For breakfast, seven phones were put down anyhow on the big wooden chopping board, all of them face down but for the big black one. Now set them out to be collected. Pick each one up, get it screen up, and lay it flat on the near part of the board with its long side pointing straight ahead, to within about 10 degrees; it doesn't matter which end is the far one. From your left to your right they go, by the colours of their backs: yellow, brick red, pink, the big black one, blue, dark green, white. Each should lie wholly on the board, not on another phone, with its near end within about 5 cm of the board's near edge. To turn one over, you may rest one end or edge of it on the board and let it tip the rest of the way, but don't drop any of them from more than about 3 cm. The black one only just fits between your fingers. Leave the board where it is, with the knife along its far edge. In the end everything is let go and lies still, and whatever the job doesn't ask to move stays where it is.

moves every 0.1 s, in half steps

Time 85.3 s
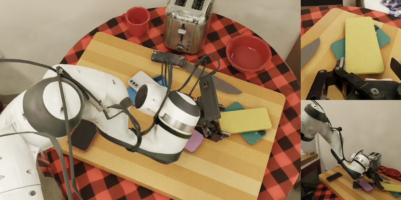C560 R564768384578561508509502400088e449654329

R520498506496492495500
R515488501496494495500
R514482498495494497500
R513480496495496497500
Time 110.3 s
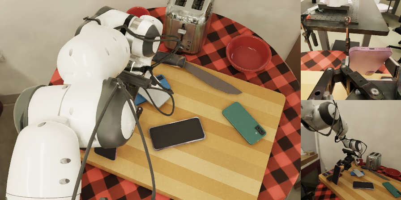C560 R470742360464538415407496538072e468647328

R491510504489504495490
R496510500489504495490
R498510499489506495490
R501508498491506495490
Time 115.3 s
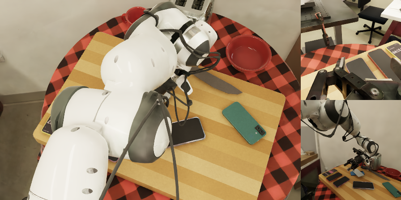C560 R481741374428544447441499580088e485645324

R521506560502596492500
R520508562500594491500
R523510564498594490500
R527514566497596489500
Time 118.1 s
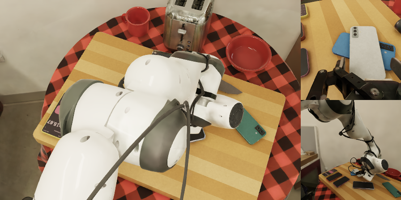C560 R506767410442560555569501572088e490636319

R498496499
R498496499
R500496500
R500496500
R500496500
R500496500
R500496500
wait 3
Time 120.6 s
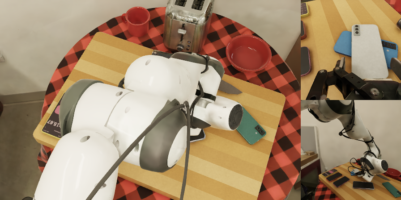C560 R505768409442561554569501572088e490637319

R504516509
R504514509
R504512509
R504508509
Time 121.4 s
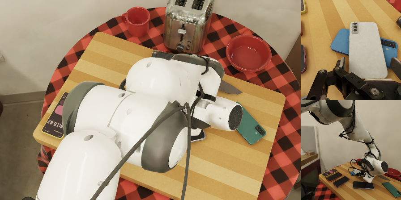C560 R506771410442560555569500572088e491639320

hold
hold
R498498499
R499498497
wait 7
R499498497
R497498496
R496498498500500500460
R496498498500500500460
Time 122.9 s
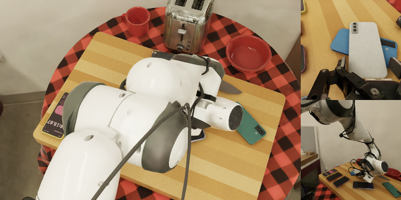C560 R506771410442560555569501572079e491639320

R498498499500500500460
R498498499500500500460
R498498499500500500460
R498498499500500500460
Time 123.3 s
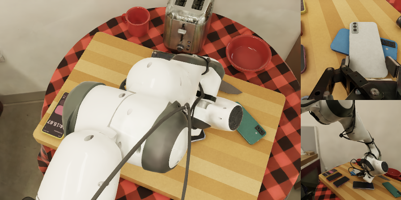C560 R506771410442560555569501572072e491639320

R498498499500500500460
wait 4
R499486497
R499474497
R511440483497502496490
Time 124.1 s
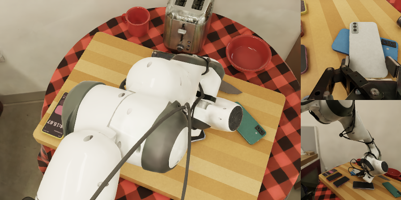C560 R506770409442560555569501572072e491637319

R523406469495504493490
R543392443480518478490
R557388419464530466490
R558400401447540459490
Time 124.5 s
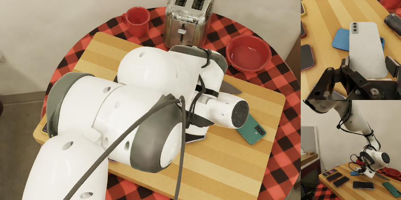C560 R514758403454570554576499565072e486624315

R551408393441546458490
R549422392437548461490
R551432396438548463490
R557444399440548469490
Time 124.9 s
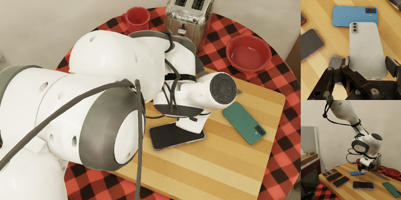C560 R521748387480591535588501547072e472609309

R565450405440548472490
R570454408438548472490
R575456411437550474490
R575458411432550479490e452522523
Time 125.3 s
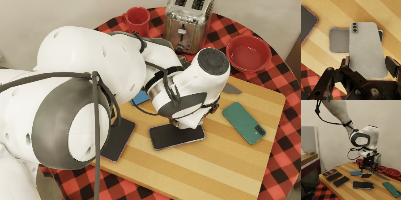C560 R529743370495600506597503525072e463605308

R583462410429550481490e468544540
R591466412425550484490
R597468417422548485490
R601472422421546488490
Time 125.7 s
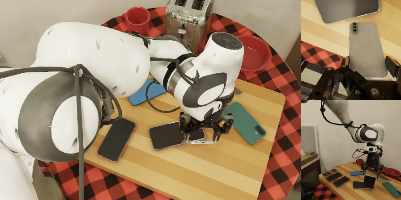C560 R537739353494596472600506498072e462610312

R602478424420544493490
R604486425420542497490
R606490424421540500490
R602496429426534504490
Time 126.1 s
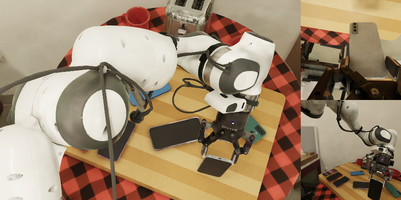C560 R547737337479579443596506473072e472626320

R594504436431530507490
R580512449445520506490
R570518460455510504490
R556518475469502500490
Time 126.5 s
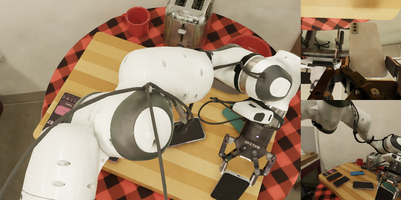C560 R557739325465562430591505459072e488643322

R545516487478496495490
R532512499486494493490
R525510504488494494490
R521510507490494493490
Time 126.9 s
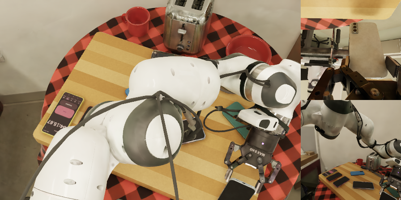C560 R560743322465559427591504459072e492649322

R521512507492494494490
R520514508492494494490
R521514511494494495490
R520510513495494493490
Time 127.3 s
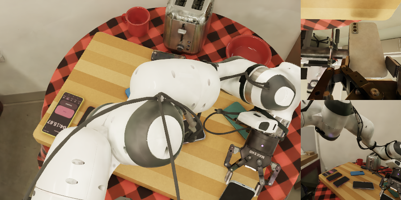C560 R560745321465558427591503459072e493651322

R519506515495496493490
R521502515495496493490
R521502515495496493490
R519502516495496493490
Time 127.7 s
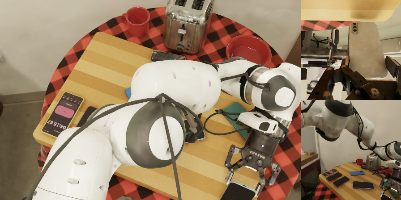C560 R561745321465558426591502459072e493652321

R515500514496494495490
R511498513496496495490
R505494512
R501494507
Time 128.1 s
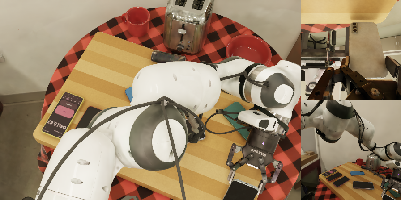C560 R563746322468558425592499461072e494654321

R498494504
R498496499
hold
hold
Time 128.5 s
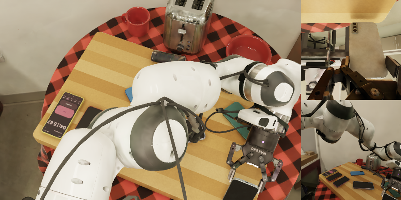C560 R563745323468557424592499461072e495654321

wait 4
R496504503
R497508505
R497512505
R499518506
R501520507
R502520505
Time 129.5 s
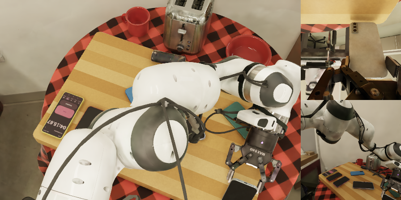C560 R562747323468557424592499461072e495655321

R503516506502500501516
R503512506502500501516
R503510506503500499516
R503508506503500499510
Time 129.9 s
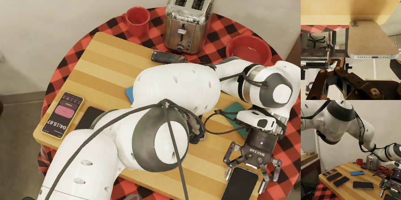C560 R562747323468557424592499461087e495656321

R503510506
R502510505
R502510505
R501508503
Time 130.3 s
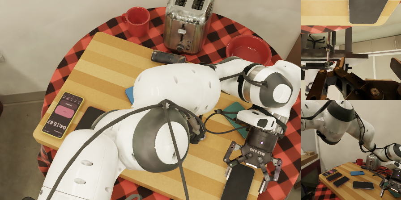C560 R563748323469557424592499462088e495656321

R501508503
R501506503
R501504503
R501492503
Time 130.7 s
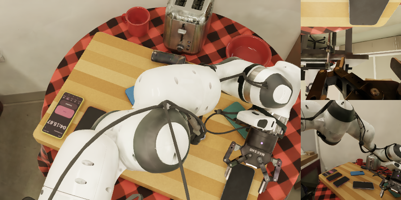C560 R563748323468557424592500461088e496656321

R501480503
R502456505
R503434508
R506426519516492495500
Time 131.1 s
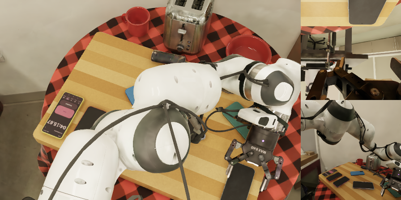C560 R564746325469558425592499461088e495654321

R507428530530482491500
R507446539548468486500
R496462543559460486500
R485482542566458489500
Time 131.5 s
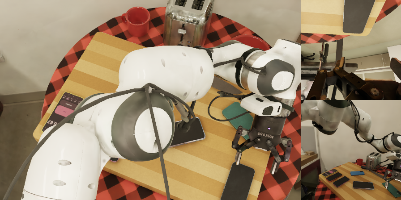C560 R571740335486576437597497475088e487641322

R477496535571456494500
R478508534572454499500
R482514531575454503500
R483522538578452506500e502378431
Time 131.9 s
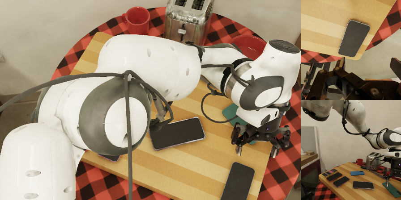C560 R573743345501594467600497496088e479626319

R483526545579450509500
R484528553579448514500
R489526557578448515500
R496528561576450519500
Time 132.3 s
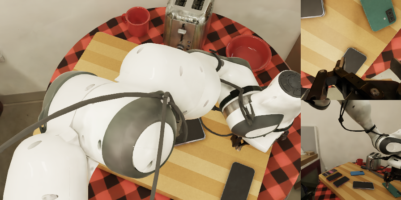C560 R574750356498600507598501518088e488618311

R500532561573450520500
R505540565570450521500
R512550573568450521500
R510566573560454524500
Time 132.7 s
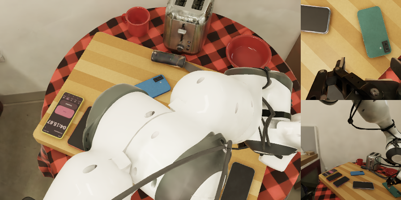C560 R576754367482590540592501538088e505621302

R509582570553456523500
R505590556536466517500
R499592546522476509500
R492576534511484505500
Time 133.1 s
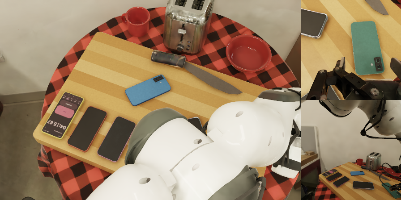C560 R579763374469578554587500550088e517635299

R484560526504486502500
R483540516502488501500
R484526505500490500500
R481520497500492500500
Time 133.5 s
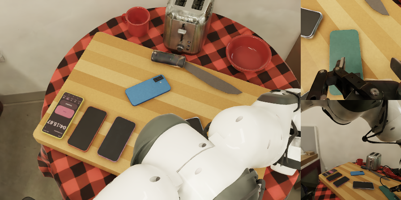C560 R580767377468577555586499551088e518641300

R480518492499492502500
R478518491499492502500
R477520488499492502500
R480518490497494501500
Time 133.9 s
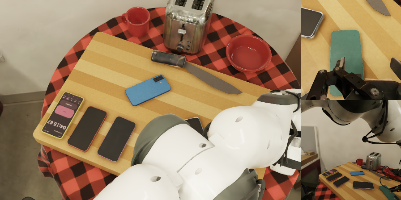C560 R579768377467577554585500553088e519642300

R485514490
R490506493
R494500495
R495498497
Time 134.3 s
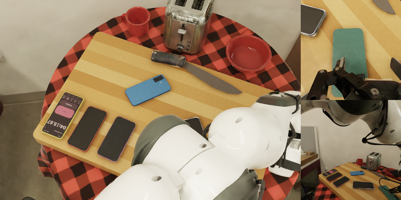C560 R578770377466577554584500554088e519643300

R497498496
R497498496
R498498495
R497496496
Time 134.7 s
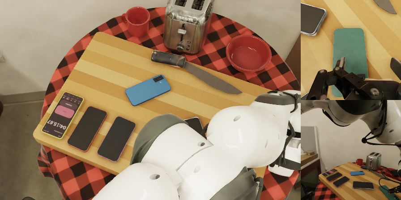C560 R578770377466578553584500554088e518643301

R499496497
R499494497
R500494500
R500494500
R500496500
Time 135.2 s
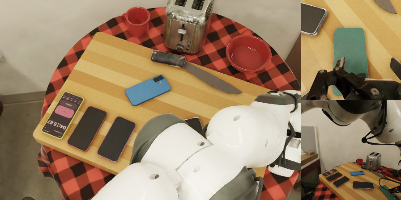C560 R578770376466578553584500554088e518642301

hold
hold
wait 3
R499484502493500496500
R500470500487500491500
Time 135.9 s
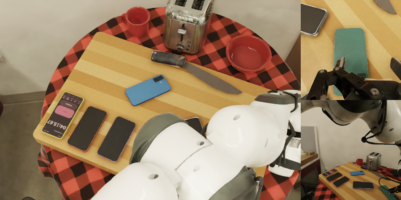C560 R577769376466578553584500554088e517641302

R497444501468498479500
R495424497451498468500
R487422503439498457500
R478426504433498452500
